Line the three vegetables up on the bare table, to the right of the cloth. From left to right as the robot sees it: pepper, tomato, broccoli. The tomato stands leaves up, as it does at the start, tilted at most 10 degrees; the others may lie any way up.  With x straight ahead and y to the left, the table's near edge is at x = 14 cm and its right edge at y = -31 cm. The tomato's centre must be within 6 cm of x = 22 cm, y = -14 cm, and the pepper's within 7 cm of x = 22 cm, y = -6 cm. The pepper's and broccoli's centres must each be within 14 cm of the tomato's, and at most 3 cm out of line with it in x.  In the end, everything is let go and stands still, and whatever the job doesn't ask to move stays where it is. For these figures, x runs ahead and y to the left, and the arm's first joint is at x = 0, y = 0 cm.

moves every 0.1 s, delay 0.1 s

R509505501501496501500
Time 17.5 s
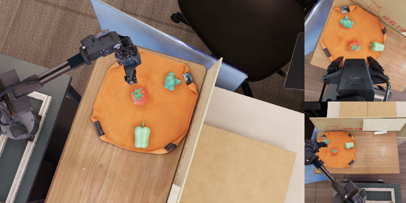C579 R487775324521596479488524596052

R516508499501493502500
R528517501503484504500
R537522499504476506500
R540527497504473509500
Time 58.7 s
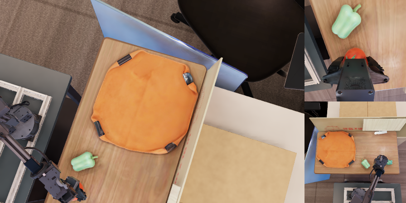C579 R443812246504600502413503549050

hold
hold
hold
hold
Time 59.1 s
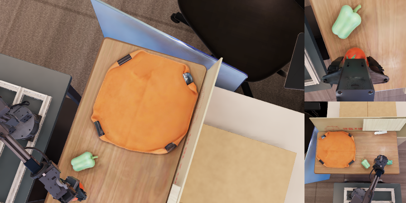C579 R442812246504600502413503549051

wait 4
R500492500
R500484500
R500474499
R501467498
R502470497
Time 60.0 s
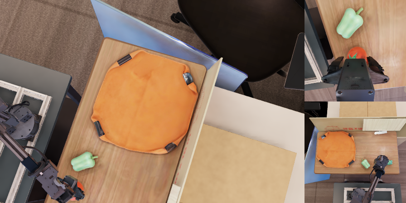C579 R442806247503600504413501549051

R501476498
R500486498
R501494498
R500497499
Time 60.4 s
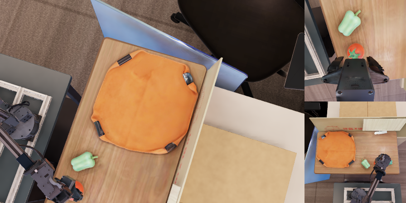C579 R442800246504600503413502549051

R500497499
R501497499
R501497499
R500497499
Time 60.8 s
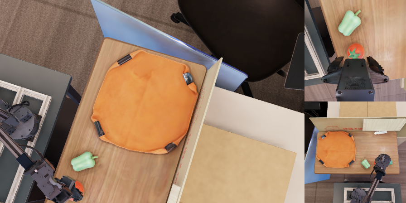C579 R442800246504600503413502549051

R500497499
R501497499
R501497499
R500497499
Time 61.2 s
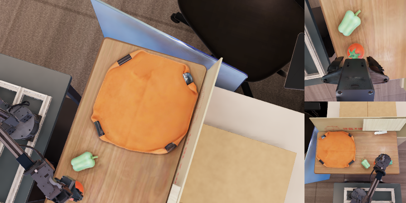C579 R442800246504600503413502549051

R500497499
R500497499
R501497499
R501497499
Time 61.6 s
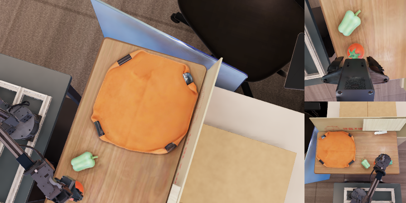C579 R442800246504600503413502549051

R500497499
R500497499
R500497499
R501497499
R501497499
R500497499
R500497499
R501497499
R501497499
R500497499
R500497499
R500497499
R501497499
R501497499
R500497499
R500497499
R501497499
R501497499
R500497499
R500497499
done
